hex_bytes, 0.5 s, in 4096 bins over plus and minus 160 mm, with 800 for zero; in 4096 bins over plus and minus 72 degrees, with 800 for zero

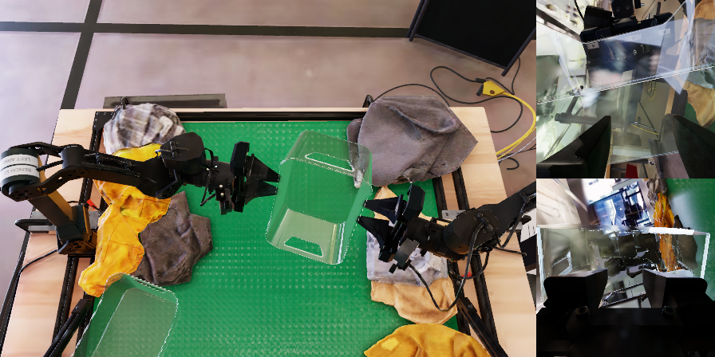R 189 797 293, -93 2 37, -11 94 -32, 41. L 17 800 354, 99 3 -17, -6 99 -15, 40. Camera 1032, 0 91 42, 100 0 0

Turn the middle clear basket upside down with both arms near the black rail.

70F84274E7E675A7127F497F81E87381586A8F5805
